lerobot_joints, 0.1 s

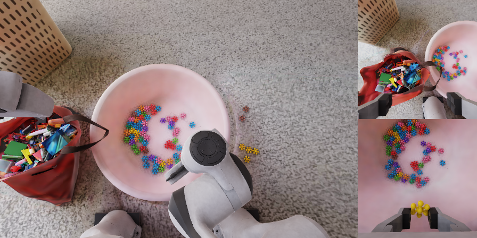R joints 32 -34 3 -173 6 140 40, 240 -57 207, 0 3 -100, 59 -81 -3, 24. L joints 7 -39 9 -139 7 101 58, 330 341 442, -1 2 -100, -1 -100 -2, 77. Camera 190 -10 871, 27 -1 -96, -2 -100 0
{"right_j1.pos": 32.4, "right_j2.pos": -34.1, "right_j3.pos": 3.2, "right_j4.pos": -173.2, "right_j5.pos": 5.8, "right_j6.pos": 139.8, "right_j7.pos": 39.7, "right_grip.pos": 31, "left_j1.pos": 6.6, "left_j2.pos": -39.1, "left_j3.pos": 8.6, "left_j4.pos": -139.4, "left_j5.pos": 6.8, "left_j6.pos": 100.6, "left_j7.pos": 58.0, "left_grip.pos": 99}

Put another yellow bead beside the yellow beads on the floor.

{"right_j1.pos": 30.6, "right_j2.pos": -34.2, "right_j3.pos": 4.0, "right_j4.pos": -172.8, "right_j5.pos": 3.5, "right_j6.pos": 138.7, "right_j7.pos": 39.9, "right_grip.pos": 25, "left_j1.pos": 6.6, "left_j2.pos": -39.1, "left_j3.pos": 8.6, "left_j4.pos": -139.4, "left_j5.pos": 6.8, "left_j6.pos": 100.6, "left_j7.pos": 58.0, "left_grip.pos": 99}
